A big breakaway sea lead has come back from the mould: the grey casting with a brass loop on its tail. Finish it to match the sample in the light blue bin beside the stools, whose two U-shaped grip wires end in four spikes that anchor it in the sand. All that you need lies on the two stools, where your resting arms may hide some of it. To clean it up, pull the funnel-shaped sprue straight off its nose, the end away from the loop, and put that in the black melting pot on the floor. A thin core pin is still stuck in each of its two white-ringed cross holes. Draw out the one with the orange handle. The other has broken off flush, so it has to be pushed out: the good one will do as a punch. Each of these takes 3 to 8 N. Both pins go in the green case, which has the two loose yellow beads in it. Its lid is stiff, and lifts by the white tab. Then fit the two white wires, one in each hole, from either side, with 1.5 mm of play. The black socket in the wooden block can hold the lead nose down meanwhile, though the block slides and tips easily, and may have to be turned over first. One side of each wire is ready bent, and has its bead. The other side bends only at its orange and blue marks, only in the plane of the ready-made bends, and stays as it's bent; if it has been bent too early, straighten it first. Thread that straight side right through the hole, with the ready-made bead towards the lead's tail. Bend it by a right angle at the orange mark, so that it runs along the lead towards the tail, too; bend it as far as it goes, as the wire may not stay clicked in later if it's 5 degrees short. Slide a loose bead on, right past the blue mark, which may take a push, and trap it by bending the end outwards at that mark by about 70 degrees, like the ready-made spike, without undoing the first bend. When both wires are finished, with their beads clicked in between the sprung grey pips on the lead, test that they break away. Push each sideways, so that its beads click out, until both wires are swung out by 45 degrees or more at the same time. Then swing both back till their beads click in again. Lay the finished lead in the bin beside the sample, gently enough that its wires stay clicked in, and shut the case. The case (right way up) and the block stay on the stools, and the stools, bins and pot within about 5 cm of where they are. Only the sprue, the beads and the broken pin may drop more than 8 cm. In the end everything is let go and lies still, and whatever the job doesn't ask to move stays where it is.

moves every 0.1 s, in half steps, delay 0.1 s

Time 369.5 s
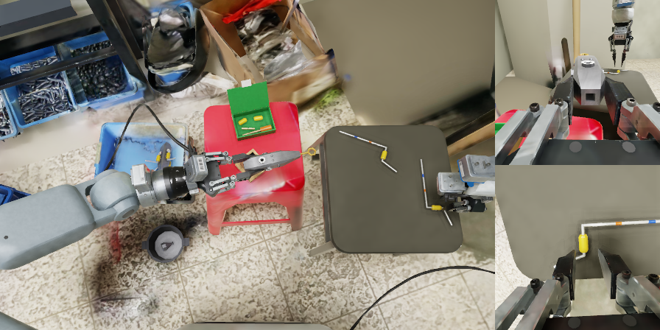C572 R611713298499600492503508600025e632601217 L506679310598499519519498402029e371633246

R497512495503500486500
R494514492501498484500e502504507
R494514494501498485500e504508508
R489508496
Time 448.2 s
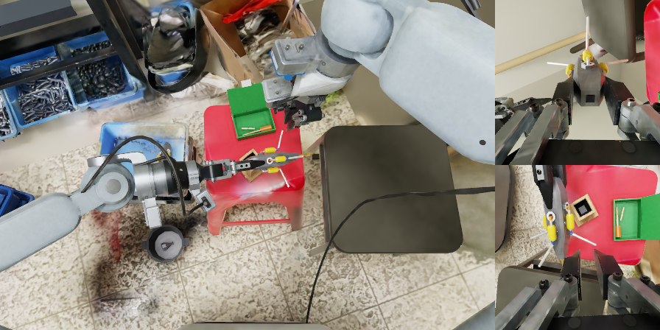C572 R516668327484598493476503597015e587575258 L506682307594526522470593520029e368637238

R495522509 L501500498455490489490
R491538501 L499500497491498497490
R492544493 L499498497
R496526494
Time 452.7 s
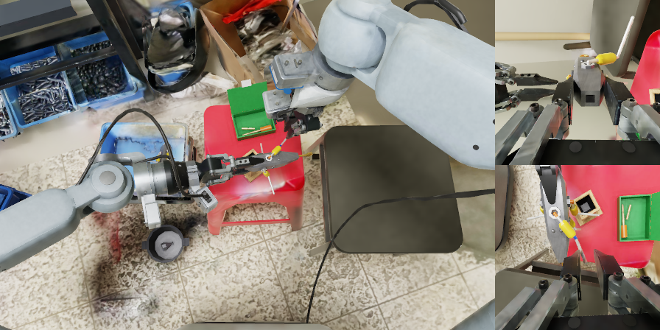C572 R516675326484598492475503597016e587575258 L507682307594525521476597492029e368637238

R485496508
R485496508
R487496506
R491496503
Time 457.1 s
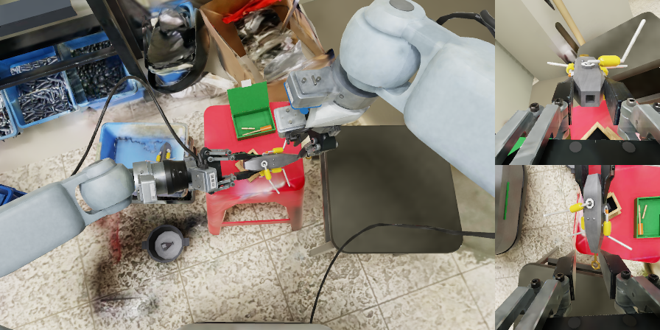C572 R520666312483598492475504597025e592570245 L506680309596522519508544410029e368635239

R496500486 L501500496435488485490
R496500486 L501498496436488483490
R496498486 L503498499465492491490
R494498485e493490483 L503500499492498497490
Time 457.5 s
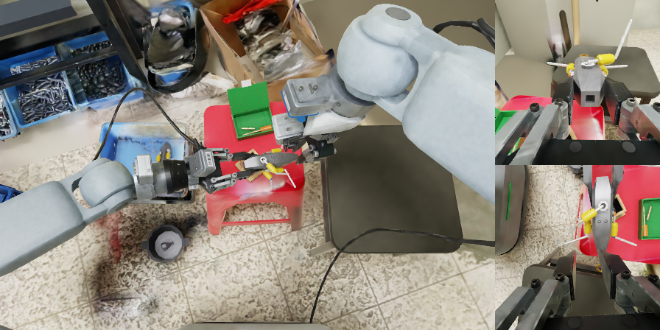C572 R520666310484598492475504597025e592569243 L506680310596520519520499402029e368635239

R496498492e492490485 L503496497
L503496497
L503496497
L501496496
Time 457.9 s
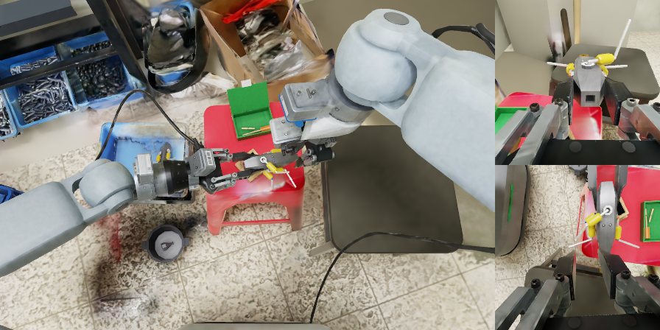C572 R519666308483598492475504597025e591568242 L506680310596520519520497402029e368635239

L501496496
L503496499
L503496499
L503496499
L503496497
L503496497
L501496498
L501496498
L503496499
L503496499
L503496499
R491504489
R482508477 L501496498
R484520480
R489532490
R491538495
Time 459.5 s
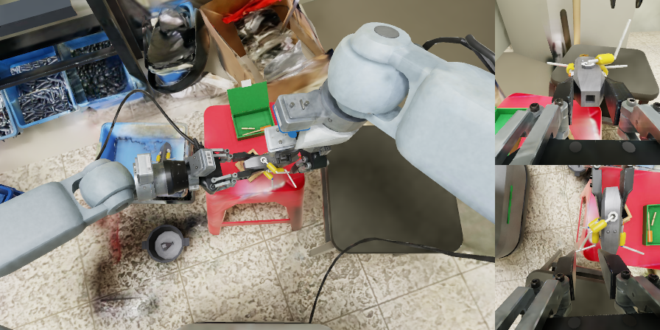C572 R517668306483598493475503597025e590567241 L506680310596520519520497402029e368635239

R490540492
R494526511
R499512527
R508504539
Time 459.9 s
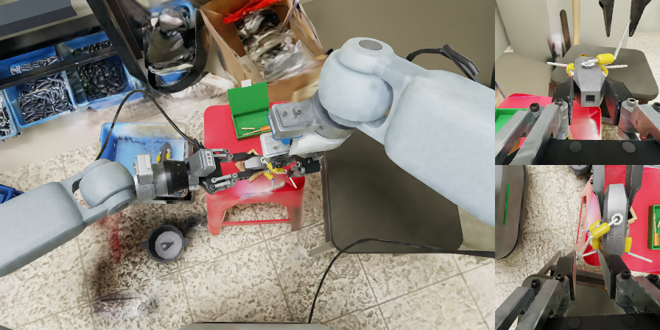C572 R515674308484598492475503597025e589569246 L506680310596519519520497402029e368635239

R515504539
R511504542
R506504544
R500504538
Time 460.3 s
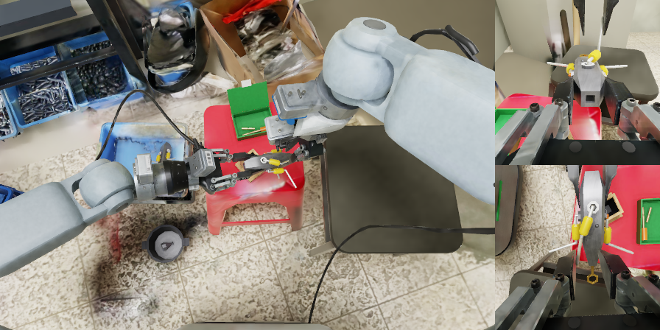C572 R517675315484598492475503597025e588570249 L506679310596519519520497402029e368635239

R498502531
R501492509
R507484492
R511458493
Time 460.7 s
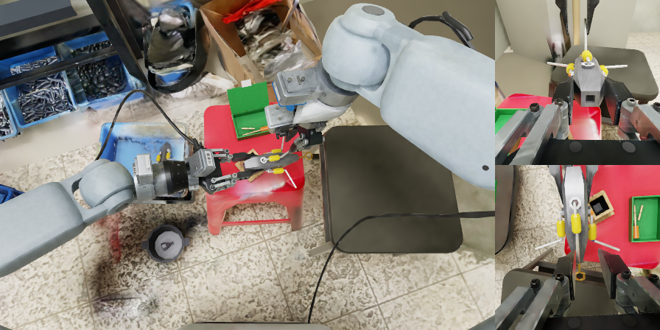C572 R517675319484598492475503597025e586571252 L506679310596519519520497402029e368635239

R515436499
R508454507
R502482507
Re509506503
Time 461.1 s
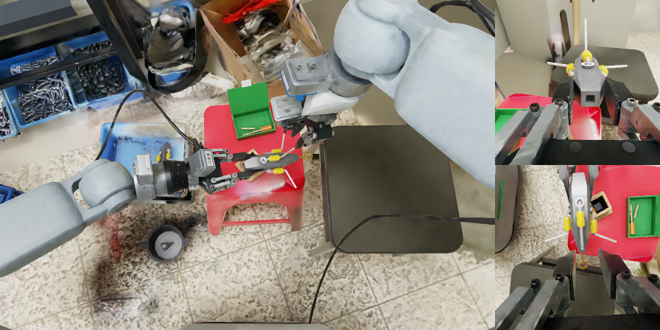C572 R519666318484598492475503597025e587569248 L506679310596519519520497402029e368635239

hold
hold
hold
hold
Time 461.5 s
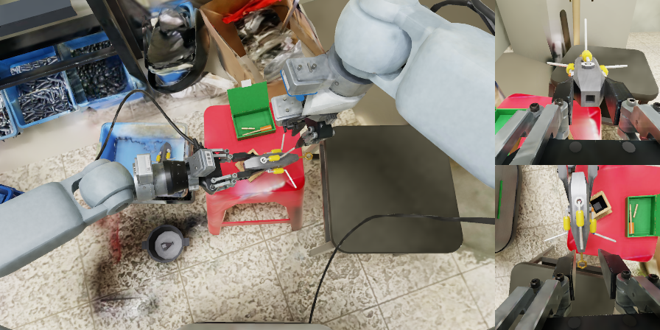C572 R519666318484598492475503597025e589570248 L506679310596519519520497402029e368635239

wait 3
R502500501497500516525
R503500499494500532525
R507504498492502537517 L502500501515500499490
R506506496490500537505 L502500501529500495490
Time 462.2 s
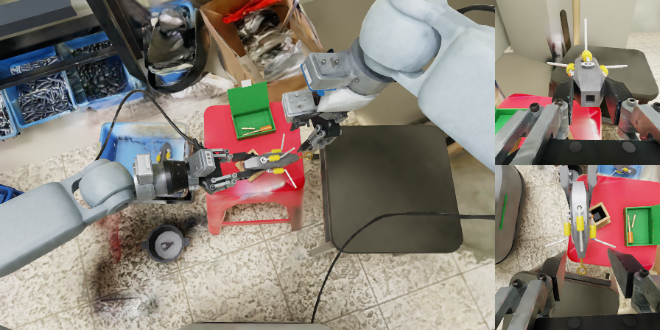C572 R520665318470595490475502597047e597575248 L506679310596519520520500402029e368635239

R505506497490500537500 L499504496530502491490
R505506497490502537500 L497508497530500491490
R505504497489502539500 L497508501530498491490
R505504497491502539500e564572504 L498508499528500492490
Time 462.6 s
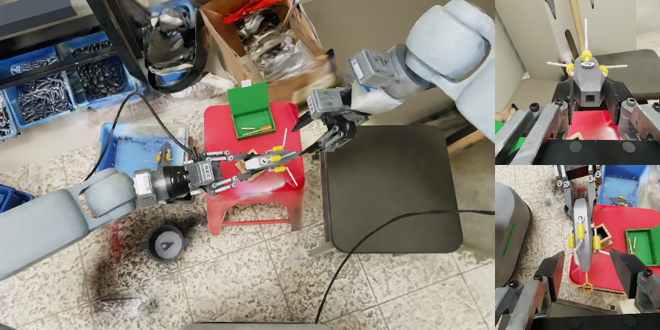C572 R520665317445582484474502597049e611586249 L506678309597508522520523405029e368638240

R506508500491502535500e553568505 L498508499530500493490
R503506499492500531500 L497506501530498491490
R499512497491500533500 L498508499530500491490
R500520500492500535500 L499506502530500493490
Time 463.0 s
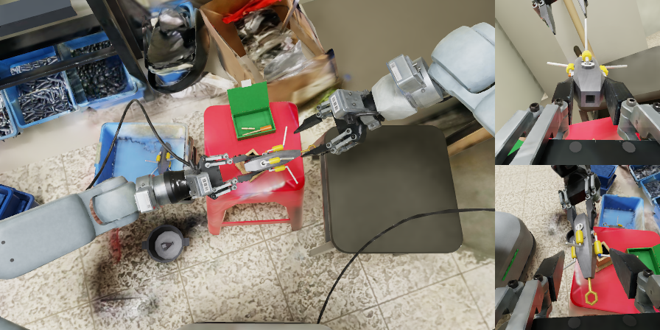C572 R521666317427565480474501597049e620598250 L506679308597497522522544413029e369641242

R500534500490500537500 L498504506530498493490
R496538499489500539500 L499504504532498492490
R496542499490500537500e519578525 L497506501532500492490
R496542499490500537500e515578526 L497506503530500491490
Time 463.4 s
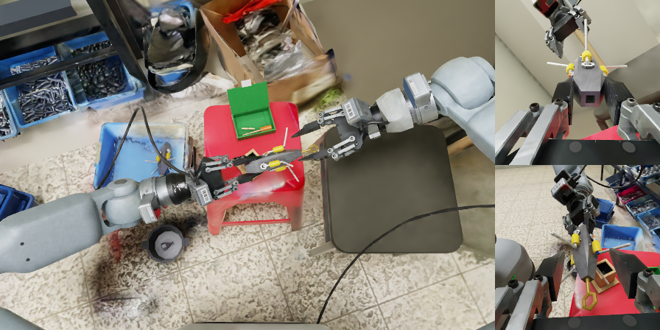C572 R521672317412542476473500596049e625611254 L506679307597486520524563426029e371645246

R486532497493502527500 L498504506516498495490
R480528496495502515500 L498506506e508490515
R484508499497500509500 L499502504e508480515
R482508496
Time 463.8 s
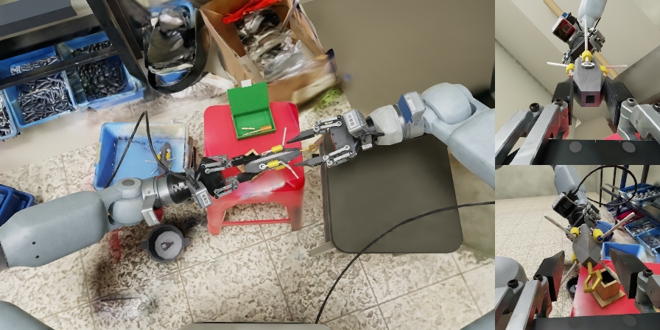C572 R518678316406525475474500597049e626621258 L506679307596481519527569433029e372647249

R480504496
R478502495
R481502494
R483502494e502508501 Le505486510
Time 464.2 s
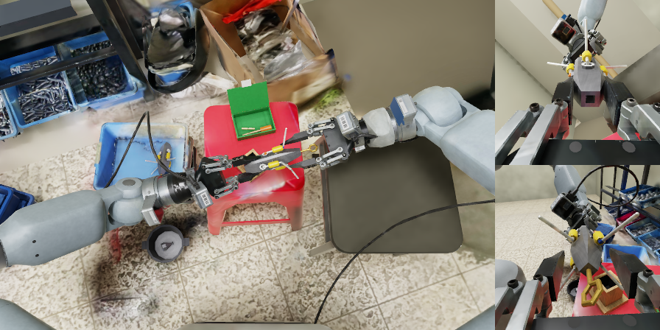C572 R515679316406524475474500597049e626622259 L506680307596481519527569433029e373646251

R483504494e502510501 Le504486512
R483502494
R489502496
R495500496500500500460
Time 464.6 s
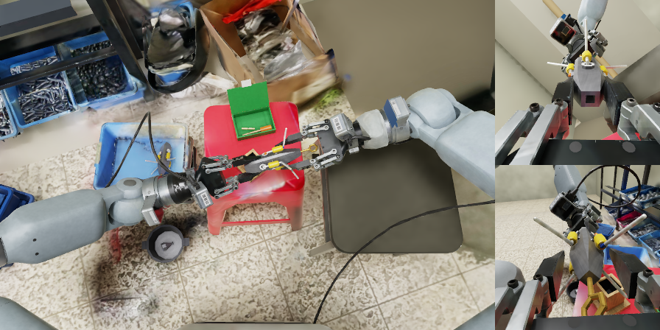C572 R513679315406524475474500597049e626623260 L506680307596481519527569433029e373644252

R496500499500500500460
R496498499500500500461
R498498499500500500466
R498498499500500500466
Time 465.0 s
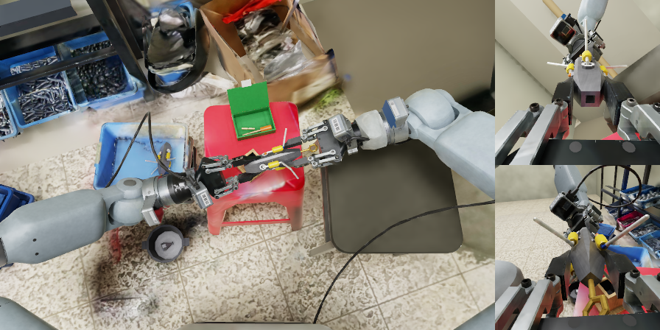C572 R512679315406524475474500597035e625623260 L506680307596481519527569433029e373644252

R498498499500500500466
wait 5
L500500500500500500523
L500500500500500500523
L500500500500500500521
L500502500500500500507
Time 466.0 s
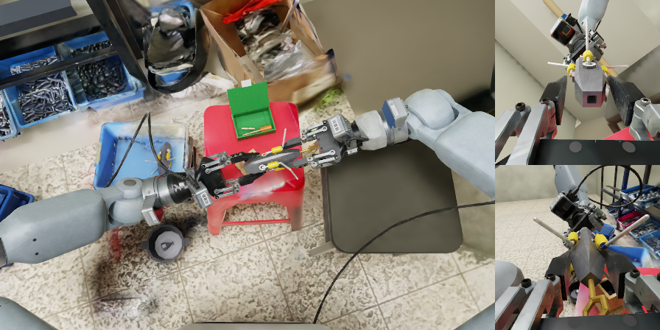C572 R512679315406524475474501597035e625622260 L506679307596481519527569433047e373644252

hold
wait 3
R500498500502500494490 L494504498489496509500
R500496500504500489490 L488504498477490518500
R496492499504500487490 L485496493477488520500
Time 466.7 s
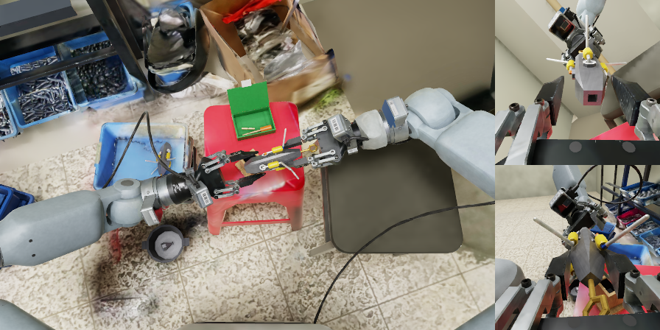C572 R512680315407527475474501597035e625621259 L505680308597486522526566430051e372642249

R496492499504500487490 L489494488477490518500
R497492497504498487490 L495494490475492519500
R497492497504498487490 L501492492475492519500
R497494497503500486490 L506490494475492519500
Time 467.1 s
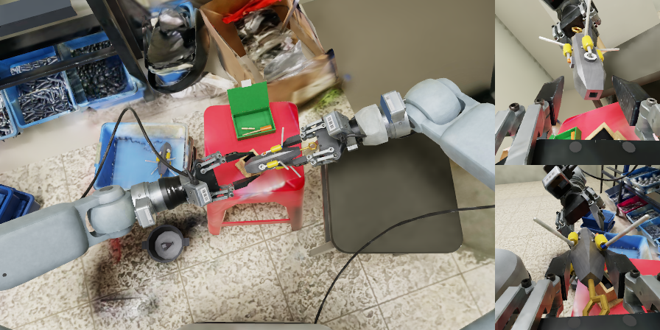C572 R512678315410537476474500597035e625617258 L503681308595506531523555420051e367636238

R497494497503500486490 L506492494473492518500
R497494497504498487490 L508492496475492519500e496492482
R496494499504500487490 L507490498477494518500
R496494499504500487490e500488494 L507490498475496517500
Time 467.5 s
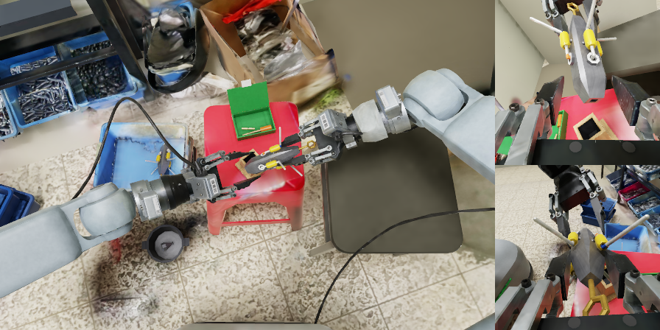C572 R511677315414546477474501597035e624613256 L505681308591526534521541411051e366633233

R495494496504498487490e499490496 L506494500475494519500
R494492498504500487490 L506494500475496519500
R494492498504500487490 L507494498475496519500
R495492496504498487490 L505496504474496521500
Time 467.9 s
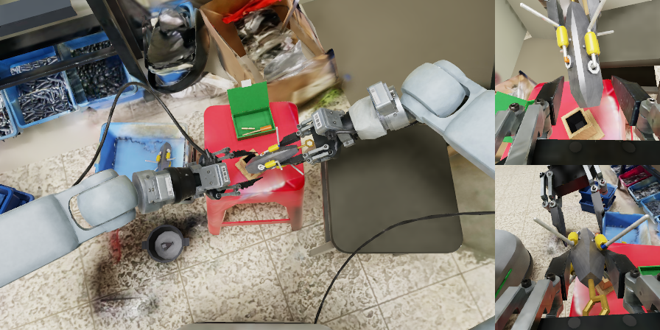C572 R511677315420555478474501597035e624610255 L506680308585544530521525405051e368628236

R494494498504498487490 L505496504474498521500
R494494498505500485490 L502496507475498519500
R496494499503500484490 L499496508475496519500
R497494497503500486490 L499498508475496519500
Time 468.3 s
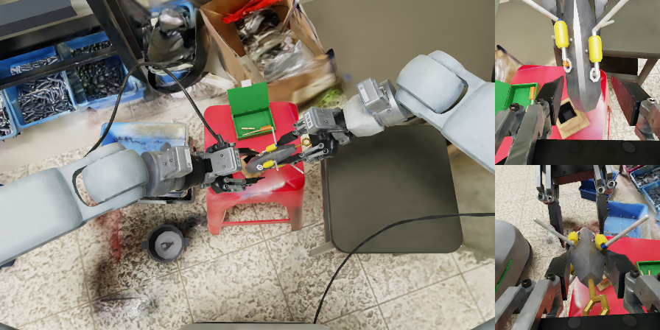C572 R510676314426564479474501597035e621605255 L507681309577561521520507402051e373619244

R497496497504500487490 L502498507475498519500
R497498497503498492490 L499498508485500512460e532452523
L499496508497500503460e515470505
L495502503499498502460
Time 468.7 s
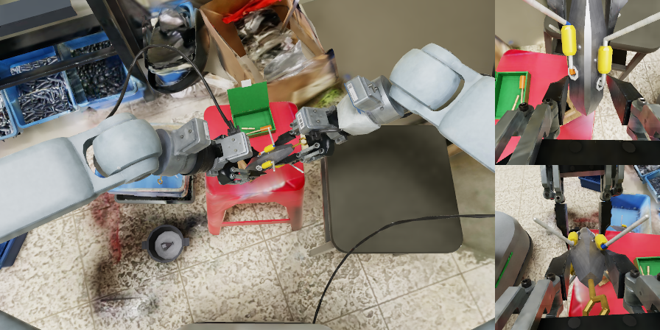C572 R509675314431569480474502597035e619601255 L508681310570570512520496402038e380610251

L496502501497498501465
L496502501498498499465
L496502501500500500465
L496502501
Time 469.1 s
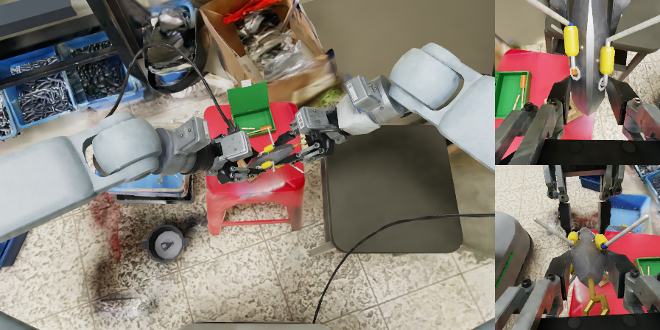C572 R509675314431569480474502596035e619601255 L508681310570570512521496402035e380609251

L498504499
L498504499
hold
L496502501
L496502501
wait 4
R502500501500500500518
R502500501500500500518
R501500503500500500515
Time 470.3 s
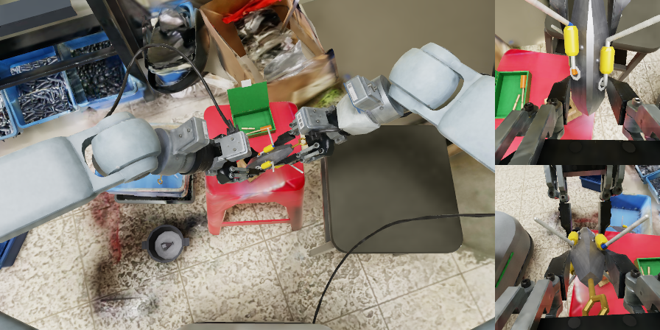C572 R509675314431569480473502596041e619601255 L507681310570571512521496402035e380609251

R499500502500502500505 L506494500
L506494500
L504496499
L504496499
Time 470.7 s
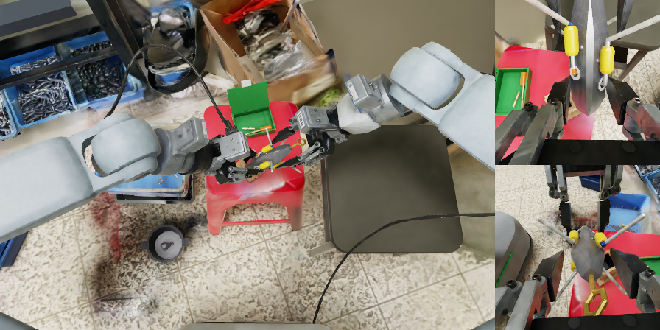C572 R510675314431569480474502597051e619601255 L507682310569571512521496402035e380609251

R520480504 L504496499
R541460509 L504496499
R555448518 L504496499
R537466515 Le512468496
R532472517 L472500503497488503490e501466471
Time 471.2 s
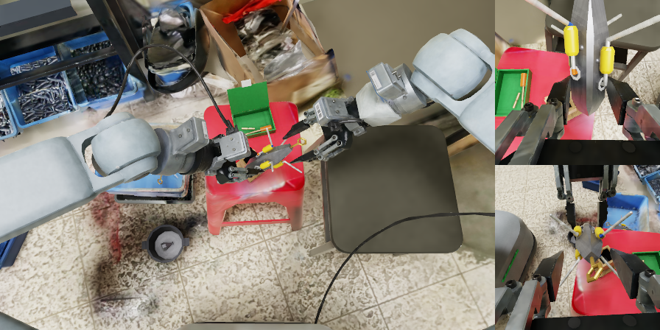C572 R517668315431569480474502596051e621601251 L508681310570571512521496402035e380609250

R539472515 L434504508495474509490
R538472519 L439504507496476507490
R522488518502500501534e507508498 L444502503496480507490e490482454
R512500515502500501534 L433504505495474509490e492474449
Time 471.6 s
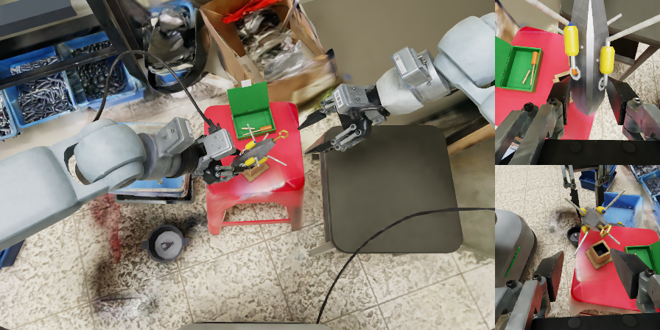C572 R523663318431569480474502597056e622601250 L498681311565574519535494406035e378606243

R506504513499500502524 L438504509497478509490
R504514518499500502507 L439504505496478507490
R501526528 L432504507495474509490e494484454
R498526525 L443502506496478507490e503470459
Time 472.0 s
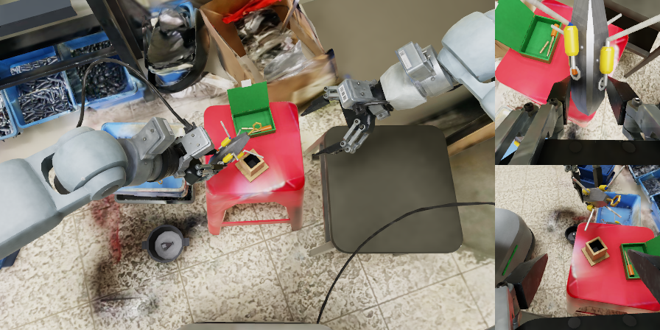C572 R525665321430569480474501596084e622603252 L485682313556578527551493414035e376603234

R497528528499502502500 L441502508495478509490
R497530533 L430506508495474509490
R499528527 L441506508496478507490
R499528527499502502500 L443508506496478505490e514464465
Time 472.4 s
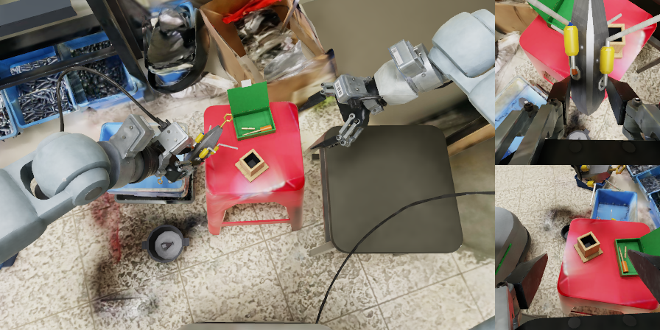C572 R524670326429568480474501597084e620604257 L472683315547582533565494424035e375600227

R498530531 L431512511496474507490e520456465
R497530527499502502500 L435512512496476507490
R497528528 L439516513496476505490
R496530530499500504500 L434520516496474505490e522464484
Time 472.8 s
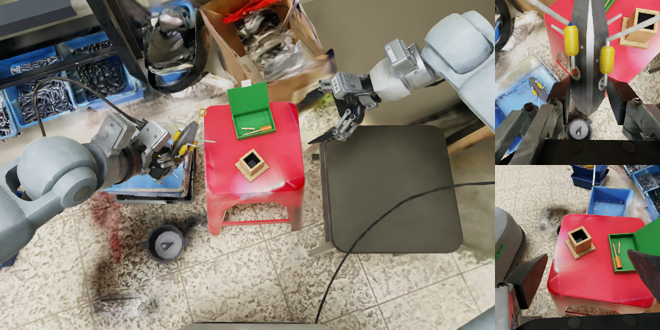C572 R524676332428567481475501597084e618607261 L460685317537585538577494437035e378594221

R497528528 L436520515494476504490e534450486
R499528527 L433522518494476504490
R499526527499500502500 L432528522495474503490
R497530527 L434532520495476503490e531464508
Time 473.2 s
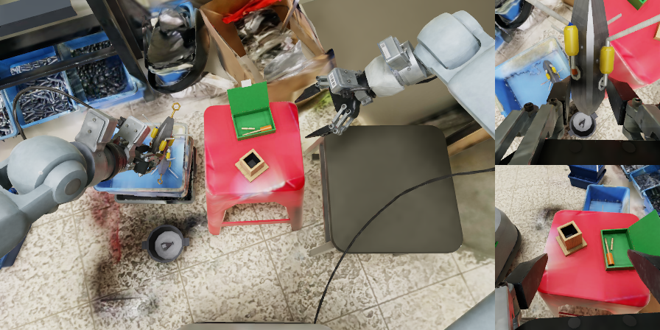C572 R524681337427566480475501597084e615610266 L448690321528587541587494451035e382588220

R499530527499502502500 L436534521496476501490e541454516
R497528528 L430536521495474503490
R499528529499502502500 L430540521495474503490
R498518518 L458524513497484501490e527476520
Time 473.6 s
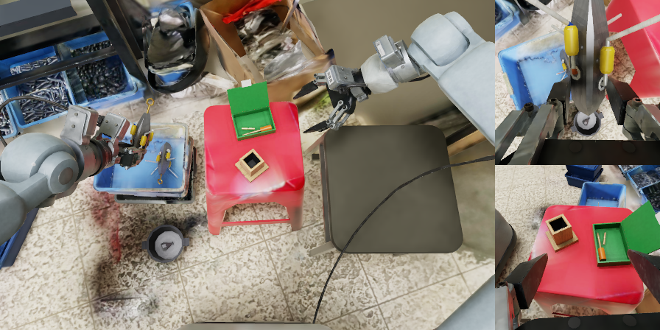C572 R524687342426565481476501597084e612613271 L435697325521588542594494467035e387583223

R499520516 L458524513497484501490e532474523
R497522522501500503500 L444532517495480503490
R497530527 L430542519495476503490
R501520517 L458524513497486501490
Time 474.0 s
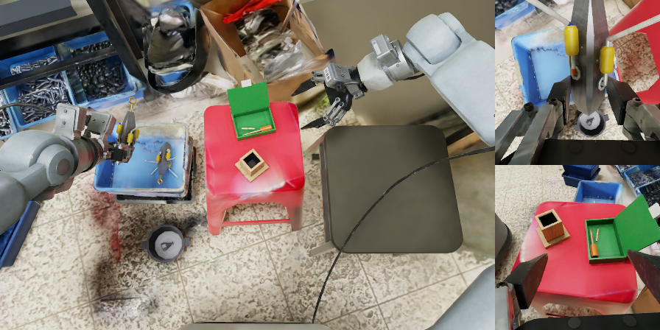C572 R523691346426564481476501597084e610616274 L425702329514589543598494480035e391581228

R497518516499500502500 L463530511498486499490e512498527
R495522522 L453542514496482499490e512502540
R496532526499500502500 L438554515495478503490
R499520516 L460532512497486503490
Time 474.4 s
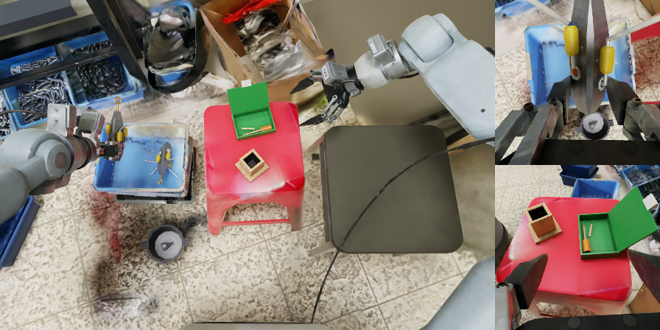C572 R523696350425563481476501597084e607619278 L416709332510590543599493492035e392582234

R497520514 L472538509497490501490
R492524516499500502500 L469552511497488501490
R491532516 L461566510496486501490
R494520511 L477540507498492499490
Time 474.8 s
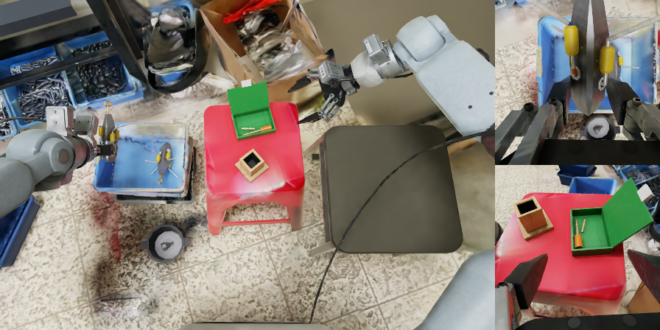C572 R522700353424562481477501597084e604623281 L410719334505591541600494501035e391586241

R491518508 L485542506
R485522506499498502500 L490560505500496500490
R484532505 L487578500497494501490
R491520503 L492548499
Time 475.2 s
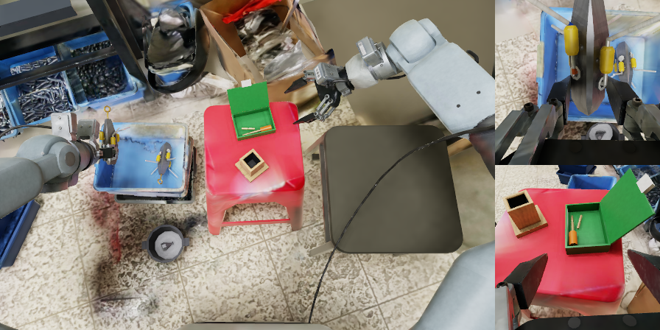C572 R520704355424562481476501597084e602626284 L406729335503591541600494505035e389592247

R487516500 L496546501e485534518
R481520500502498501500 L497558503e483546526
R477528494 L497576497
R486520497 L499548497
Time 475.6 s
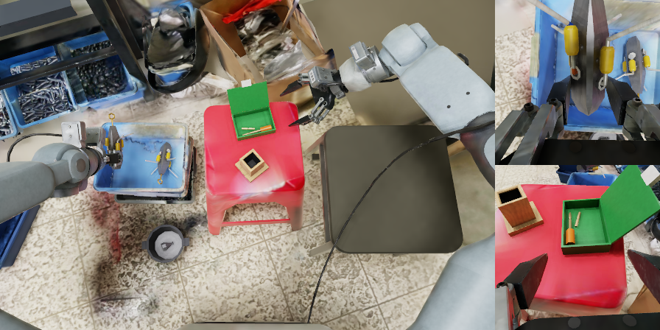C572 R518708355424562480475501597084e600628285 L406741335503591541600494506035e387599253

R487520496500498500500 L498548499
R478526495 L499560504
R477528494498496499500 L497566495
R487516494 L499558497
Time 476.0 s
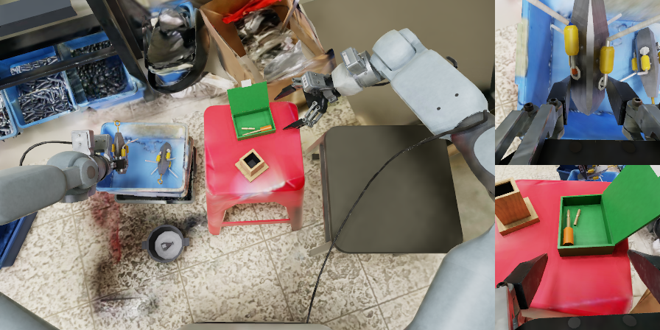C572 R514713354424562479474501597084e598630287 L406752335503591541600494507035e387607260

R496504499 L501550504
L499546502
L498528499e496524507
L498522499e494520504
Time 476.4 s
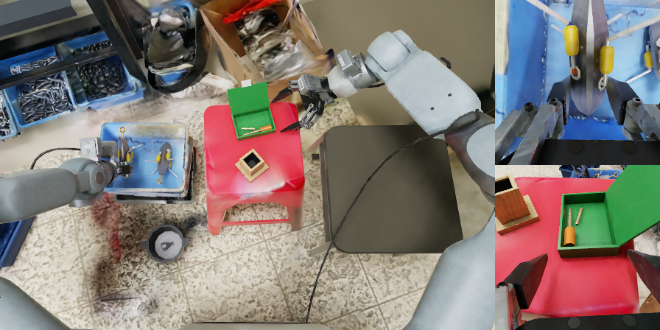C572 R513714354425562478473502596084e597631287 L406761335502591541600494507035e388614265

L499522502
L498522499
L499518502
L499516502
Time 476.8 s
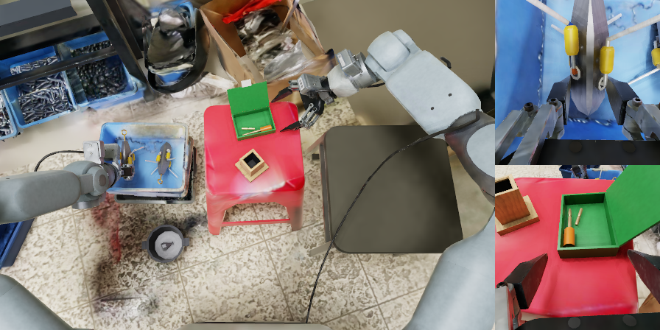C572 R513714354425562478473501596084e597631287 L406766335502591541600494507035e388617266

L499514502
L499514502
L499514502
L499508502
